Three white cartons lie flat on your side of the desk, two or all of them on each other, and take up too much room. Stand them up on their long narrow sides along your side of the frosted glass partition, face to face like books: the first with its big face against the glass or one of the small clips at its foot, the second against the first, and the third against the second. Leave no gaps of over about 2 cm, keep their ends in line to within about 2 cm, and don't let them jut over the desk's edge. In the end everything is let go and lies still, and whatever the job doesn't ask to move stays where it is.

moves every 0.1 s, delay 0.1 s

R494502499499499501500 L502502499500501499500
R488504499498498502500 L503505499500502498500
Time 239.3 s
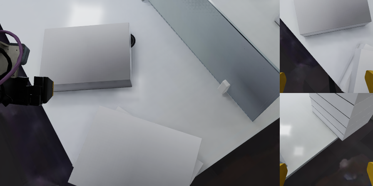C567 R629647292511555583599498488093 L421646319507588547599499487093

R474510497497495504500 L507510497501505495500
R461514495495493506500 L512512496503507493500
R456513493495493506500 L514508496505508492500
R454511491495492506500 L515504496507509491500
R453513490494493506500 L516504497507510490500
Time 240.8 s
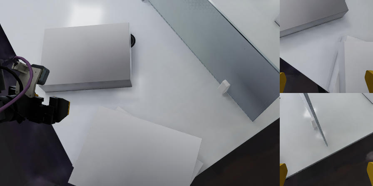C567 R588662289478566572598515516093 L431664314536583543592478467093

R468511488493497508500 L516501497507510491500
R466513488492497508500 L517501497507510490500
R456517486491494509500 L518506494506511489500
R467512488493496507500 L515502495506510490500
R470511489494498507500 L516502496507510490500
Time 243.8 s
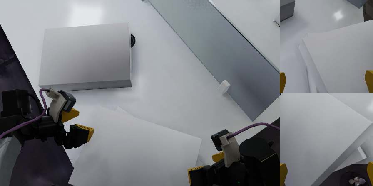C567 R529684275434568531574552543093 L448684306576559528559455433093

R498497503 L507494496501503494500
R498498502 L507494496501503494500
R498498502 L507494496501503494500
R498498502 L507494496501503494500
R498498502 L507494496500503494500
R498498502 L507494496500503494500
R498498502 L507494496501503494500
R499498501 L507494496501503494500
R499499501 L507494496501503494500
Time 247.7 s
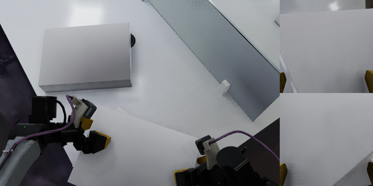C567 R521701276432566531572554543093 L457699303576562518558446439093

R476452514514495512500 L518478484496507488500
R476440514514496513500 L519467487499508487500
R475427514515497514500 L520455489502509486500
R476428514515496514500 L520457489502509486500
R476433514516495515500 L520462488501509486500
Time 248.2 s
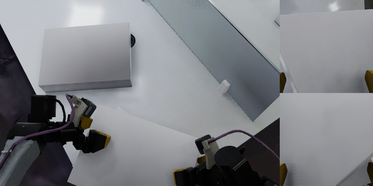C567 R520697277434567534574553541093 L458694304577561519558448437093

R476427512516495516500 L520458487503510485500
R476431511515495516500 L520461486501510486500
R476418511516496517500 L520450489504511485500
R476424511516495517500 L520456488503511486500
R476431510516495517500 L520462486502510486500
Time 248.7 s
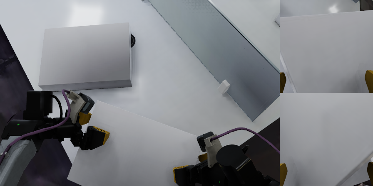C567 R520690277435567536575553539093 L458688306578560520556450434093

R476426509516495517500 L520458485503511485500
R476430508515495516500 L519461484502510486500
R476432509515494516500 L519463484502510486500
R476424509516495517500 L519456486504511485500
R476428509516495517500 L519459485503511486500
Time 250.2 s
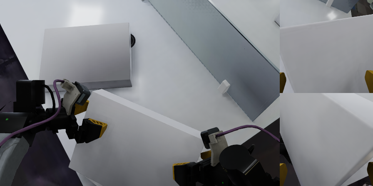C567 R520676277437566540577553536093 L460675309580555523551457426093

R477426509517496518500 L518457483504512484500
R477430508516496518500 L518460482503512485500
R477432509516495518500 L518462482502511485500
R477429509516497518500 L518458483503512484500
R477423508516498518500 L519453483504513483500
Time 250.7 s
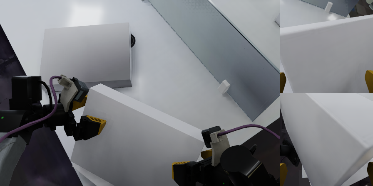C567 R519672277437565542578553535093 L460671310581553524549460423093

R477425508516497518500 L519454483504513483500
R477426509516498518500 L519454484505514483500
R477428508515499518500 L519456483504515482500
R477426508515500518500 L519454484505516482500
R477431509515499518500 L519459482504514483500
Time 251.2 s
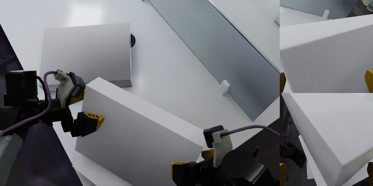C567 R518663276437563545578554533093 L460663312584548525545465418093

R478433510514500517500 L519460481505515483500
R477434510514501518500 L519461481505515482500
R476430510515501519500 L519458483508516481500
R477427511516502520500 L521455485509517480500
R478431512515501520500 L521459484507517482500
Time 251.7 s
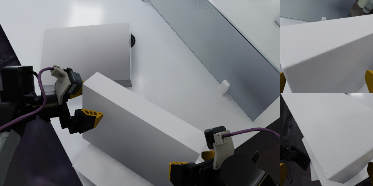C567 R518658275439563549579553530093 L461659313587543525540469414093

R479429514516502520500 L522457486508517482500
R484425518516502519500 L529451489507519482500
R484429517515501518500 L528454487506518483500
R488425519515502518500 L533448489506520484500
R490429520515502517500 L533449486504519484500
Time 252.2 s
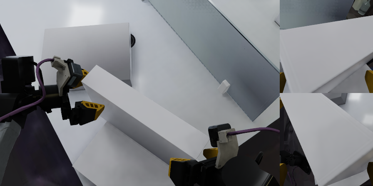C567 R518651277441561553580554527093 L465653319590537522533474409094

R491430521515502517500 L534450486503519485500
R487437518515500517500 L528458480501517485500
R484442515515499516500 L524464476500516486500
R482446514515498516500 L521467473500515486500
R482446513515497516500 L520467473500515486500
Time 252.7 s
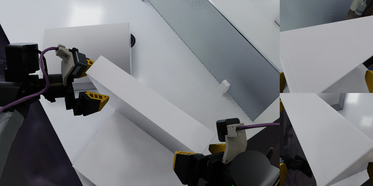C567 R520647278443561555581554524093 L467650321591536520530475408094

R482446513515497516500 L520467473500515486500
R482446513515497516500 L520467473500515486500
R482446513515497516500 L520467473500515486500
R482446513515497516500 L520467473500516486500
R486447516515499516500 L525468479502517486500
R491448519515500516500 L531468485503518486500
R498448524516503516500 L541468493505522485500
R502447527517504516500 L548467499506524484500
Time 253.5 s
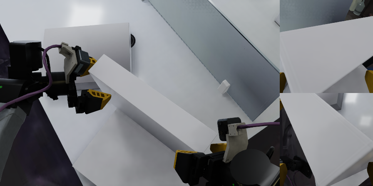C567 R524648281446561558582554519093 L472651325592536516526474407094

R500446524518502516500 L547465498506524484500
R500447524519502515500 L547464497507524483500
R501449525519502514500 L548462497507524483500
R500451525519501513500 L548461497508524483500
R501452527519501512500 L550462499508525483500
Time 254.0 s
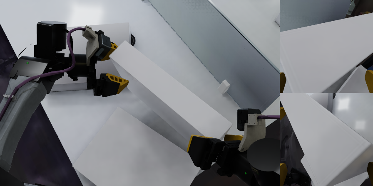C567 R531646286453560565583554510093 L483652335595531506514476404094

R501453528519501512500 L550463499508525483500
R499454527519500511500 L548463497508524484500
R499458528519500511500 L547469496508523484500
R500464529519500510500 L547474496508523484500
R497466527519499510500 L543476493508522485500
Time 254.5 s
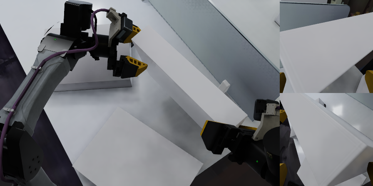C567 R540647293462559571584555500093 L497653347597525494500480402094

R498471528519498509500 L543481492507522485500
R499472529520497508500 L543484491508521485500
R499472529520496507500 L543485491509520485500
R502473531521495506500 L545488491508520486500
R504473533522494505500 L546489492508519486500
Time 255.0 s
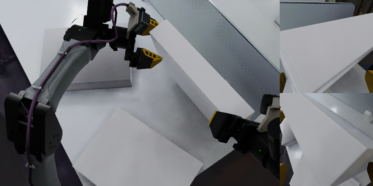C567 R546655298467561572584554493093 L507661354597521488492483402094

R503473533523493504500 L544488491508518487500
R505473534523491501500 L545488491508517487500
R507474537524489499500 L547488492509517487500
R502470533524488499500 L541482488508516487500
R499467530525487497500 L539478485508516487500
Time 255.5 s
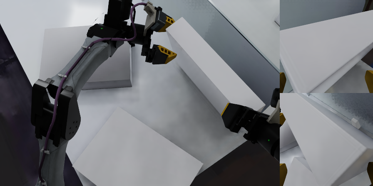C567 R557663306472561574585551490093 L519670362597517484486487402094

R498464528525486495500 L538474483508516487500
R499462529526486494500 L539472482509516487500
R500465529525487494500 L539474479509517488500
R493472524523487494500 L535483474506517491500
R488475521521487495500 L531488470504517492500
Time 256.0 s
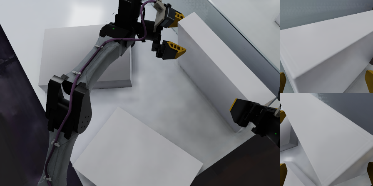C567 R562667309474560575590544496093 L525672367598513483485491402094

R486472519521487496500 L527488466503516493500
R485470519520488498500 L525489465502516494500
R485469519521489498500 L524491465501516494500
R484471518520489499500 L524494464501516494500
R483473516519489499500 L524496464500516495500
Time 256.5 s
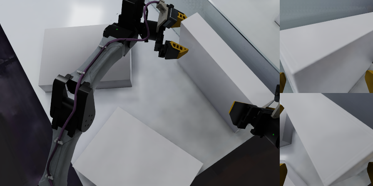C567 R563670310476560576592540497094 L526674368598513484485492402094

R481475514517488500500 L524498463499516495500
R480477513516488500500 L524500463498516496500
R480480512514488500500 L524503462497516496500
R479481512513487500500 L524505462496516497500
R479481512513487501500 L524504462496516497500
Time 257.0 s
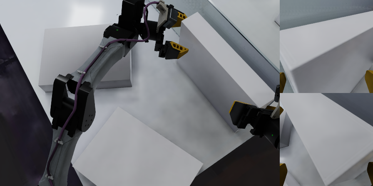C567 R563670310477558578593538498094 L526674368598513484485493401094

R479480511512487501500 L524504462495516497500
R479480511512488502500 L524504462495516497500
R479480511512488502500 L524504462495516497500
R479480511512488502500 L524504462495516498500
R479480511512488502500 L524504462495516498500
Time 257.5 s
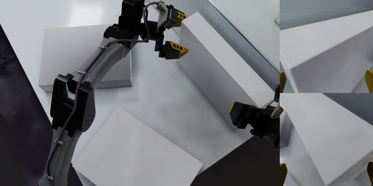C567 R563670310477558578593537499094 L526674368598512484485494401094

R479480511512488502500 L524503462495516498500
R479480511512488502500 L524504462495516498500
R483485509509490501500 L519504471496512498500
R486491506506492501500 L515505481497507499500
R492495499503494500500 L509505494499503499500
R498499493500496500500 L502505507500498499500
R500501490499496499500 L500505511500496500500
R505498482499496500500 L496503518501496499500
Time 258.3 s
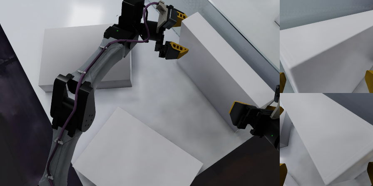C567 R563670310477558578593538500094 L526674368598512484485495401094

R510496475499497500500 L491502526501495499500
R505499475498497500500 L489504520499495500500
R497505478497496499500 L484505511497495502500
R486514478495495500500 L475509496493494505500
R479519475493494500500 L469509484492494508500
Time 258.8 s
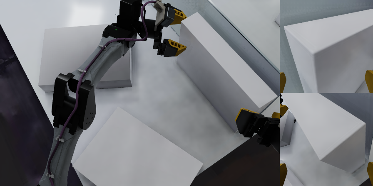C567 R564669304476557578592538501093 L523680371598513486487491401094

R481517476494496500500 L469494481495494507500
R484514477494498501500 L468479482500494506500
R487515478494500501500 L466480481501493506500
R485517476493501501500 L463490478498492508500
R491514481494502500500 L471496486498492508500
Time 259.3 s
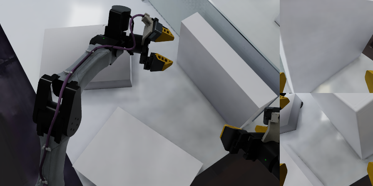C567 R552675294467561572591540508093 L510682358597520487491478403094

R492514482494502500500 L471500487497492508500
R493514482495503500500 L470502484497492509500
R488516478494502500500 L465504477495492510500
R495512483495502500500 L473498486498493508500
R496512485495503500500 L473497486499493508500
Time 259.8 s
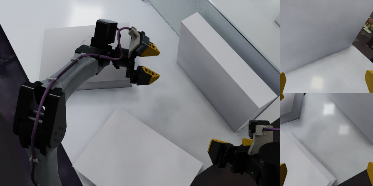C567 R546679288463564568590542510093 L500685350596526489498470405094

R495514484495503500500 L470501482498493509500
R490516479495502500500 L464505476495492511500
R495512484496502500500 L472501484497493509500
R497511486496504500500 L472502484497493509500
R495512486495504500500 L471505480496493510500
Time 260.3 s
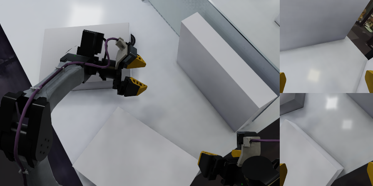C567 R541683282461565565589544509093 L491687342594532492504465406094

R490515481495502499500 L465508473494493511500
R496512486496503499500 L472504482497494509500
R498513488496504499500 L472504481497494509500
R497514487496504499500 L470506477496494510500
R491516482495502499500 L465510470493493511500
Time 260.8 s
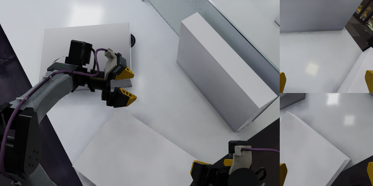C567 R534688276458567561588546510093 L481690333592539495512459410094

R496512488497502499500 L472505479495494509500
R496510490497504499500 L473506478495495509500
R494512489497504499500 L471509475494495510500
R489514485497502499500 L466511469493494511500
R494512490498503500500 L470508474494495510500
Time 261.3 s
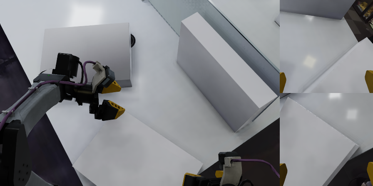C567 R528692268455570555588547511093 L470693323589545498522454414094

R495508494499504501500 L474507476494496509500
R495505496500504501500 L477507477494497509500
R494505495500503501500 L478508477494496509500
R495505496500503500500 L480506479495497508500
R497505498500504500500 L482505482496497507500
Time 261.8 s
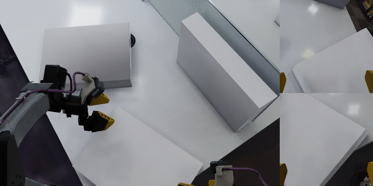C567 R525696263454571553587549510093 L463695316586551499528451418094

R498503499500504500500 L485504484496498507500
R501502501501503500500 L488504487496498506500
R501502501501503499500 L489503488496499506500
R501502501 L488503488496498506500
R500502500 L488503487496498506500
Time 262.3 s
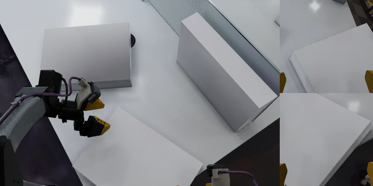C567 R523697262454572552587549509093 L460696314585553500531450419094

R500502500501502499500 L488503486496498505500
R501502501 L489502488496499505500
R502501502 L491501490496499505500
R503501503501502499500 L493501491497499505500
R504501504501502499500 L494500492497499504500
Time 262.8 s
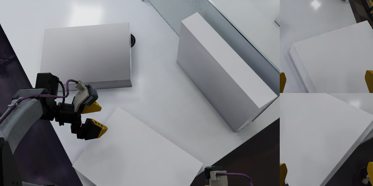C567 R522698261454572552586549509093 L458697312584554500532449420094

R504501504501502498500 L494500493497499504500
R504501503501502498500 L494500493497499504500
R504501503501502498500 L494500493497499504500
R504501503501502498500 L495500493497499504500
R504501503501502498500 L495500493497499504500
R504501504501502498500 L494500493497499504500
R504501504502502498500 L494500494497499504500
R504501503502502498500 L494500493497499504500
R504501503501502498500 L494500494497499504500
R504501503501502498500 L495500494498499504500
R504501503501502498500 L494500494498499504500
R504501503501502498500 L494500494497499504500
R504501503501502498500 L494501494497499504500
R504501503501502498500 L495500494498499504500
R504501503 L495500494497499504500
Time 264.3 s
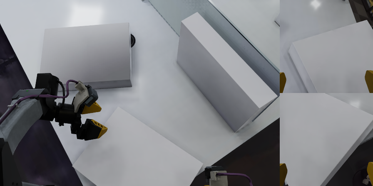C567 R522698261454572552587549508093 L458697312584554499532449420094

R503501502 L494500494498499504500
R503500501 L494501494498499504500
R502501501 L494500494498499504500
R502500501 L494501494497499504500
R502500501 L494501494497499504500
R502500500 L494501494497499504500
R502500500 L495500494497499504500
R501506501 L495506494496499505500
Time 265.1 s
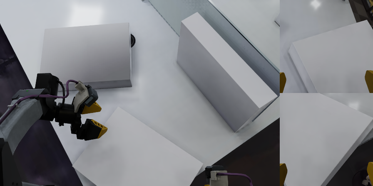C567 R522698261455572553587549508093 L458697312584555499532449420094

R501513502 L497511494495499505500
R499527503499500500500 L499523494492499507500
R496536504498500502500 L502535495490499509500
R493527504498500503500 L502532498491499508500
R487522505498499506500 L504535498490499508500
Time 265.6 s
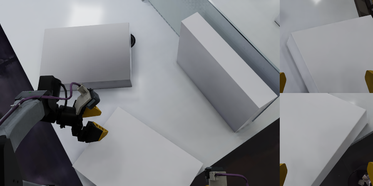C567 R525710262460575552590544505093 L458704309581559495535445424094

R481521505498498508500 L505535500491499509500
R479516507499498508500 L508530496493499508500
R476508509499497507500 L511523493494498506500
R478502509499496505500 L512512492496498504500
R480500508499496503500 L513506493498498503500
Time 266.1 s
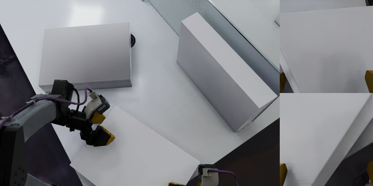C567 R519715265456572553586551503093 L461713308577563491538443427094

R478490507501495505500 L514500487495499500500
R474481507503495508500 L515496481492500497500
R472473508505495511500 L514493477488501494500
R468464509506495515500 L513491476486501493500
R468458510507495515500 L514486477488502492500
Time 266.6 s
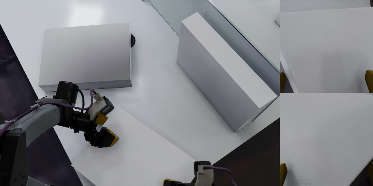C567 R517716267454571554585552503093 L463713307576564492539444427094

R469452510508495515500 L515480478489502491500
R471440511510494515500 L517469481491502489500
R473428513512494516500 L519459483494502488500
R472431513511495516500 L518462484493502488500
R473425514512495516500 L520456487495503487500
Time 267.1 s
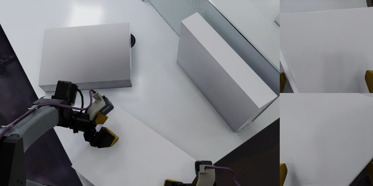C567 R517710267454570554585552505093 L464708307577564494539446426094

R472434513512495515500 L519464486493503488500
R474425514513495516500 L521455488495504487500
R473431513513495517500 L520461487494504487500
R475423514514495516500 L521454488496504486500
R474431513513496516500 L520461486495504486500
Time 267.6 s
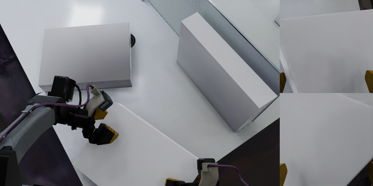C567 R518703267453570554586551508093 L465701308578562496538447424094

R477423514514496516500 L521453486497504485500
R476431514514496517500 L520460485495504486500
R478425514515496517500 L522453486497505485500
R477432513514497516500 L521460485495505486500
R479426513515497516500 L522453486497506484500
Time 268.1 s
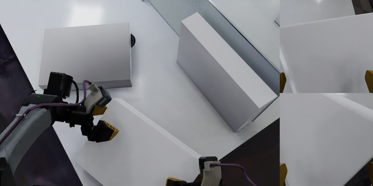C567 R518695268453568556586550512093 L466694310580560499537451421094

R479432513514497516500 L521459484496506485500
R480427513515496516500 L521454485497506484500
R481424513515496516500 L522450485499506483500
R480429512514496516500 L521454484498506484500
R481428512514497516500 L521452484498507483500
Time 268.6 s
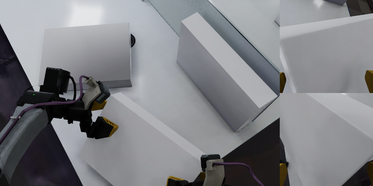C567 R519686269452566558586549515093 L467686312582557503535455418094

R483428512514497515500 L522451484498508483500
R483426513514497515500 L522448484499509482500
R484425512514498515500 L522447484501509481500
R484427512513498515500 L522449482501510481500
R484430511513498515500 L522450481501510480500
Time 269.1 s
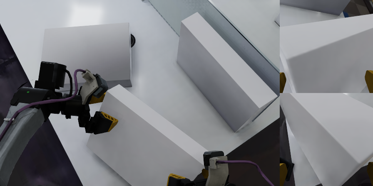C567 R520677270453565560587547517094 L469678314585553505531459415094

R483433511513497515500 L521452481502511480500
R482435511514497516500 L520454481503511480500
R481432512514498517500 L521451482504512480500
R481428513514498517500 L521447484505512479500
R479431512514498518500 L520450484504512480500
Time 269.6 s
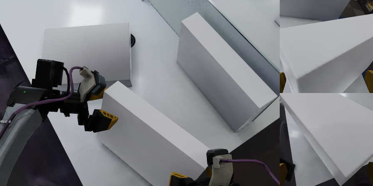C567 R521671270454564562587546517094 L470672315588548506527461412094

R481423514514499517500 L522438485504513481500
R481431513513498516500 L521444483502513482500
R482420515512499516500 L523434485502513483500
R483432513511499515500 L522448480498513484500
R485426514511499514500 L524442480496514485500
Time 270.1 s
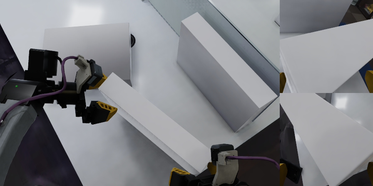C567 R520660272454561564587547517094 L471660318589544509525468408094

R487422515511499513500 L527436480495515485500
R486428514510499513500 L525443479494515485500
R486434512511498513500 L524449476495514485500
R486444510510497512500 L522456472493514486500
R485451510510497512500 L522463472492514486500
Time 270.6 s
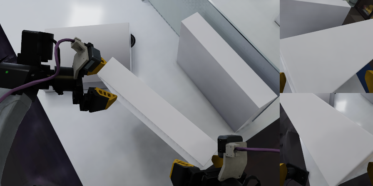C567 R522648274456561566587547515094 L474649321590543507522469408094

R484454510510497513500 L521466473494514486500
R482459508510496513500 L520471471494513486500
R482459508510496513500 L520471471495513486500
R481458509510496514500 L520471472496513486500
R481457509511496514500 L519471473496513486500
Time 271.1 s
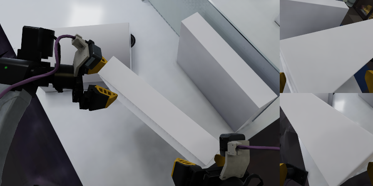C567 R522648274457562566588546514094 L474648321590543506522467408094

R481457509511496514500 L519470473496513486500
R480457509511496514500 L519470473496513485500
R480456509511496514500 L519470474497512485500
R480456509511496515500 L519470474497512485500
R483456512511498514500 L525470479498514484500
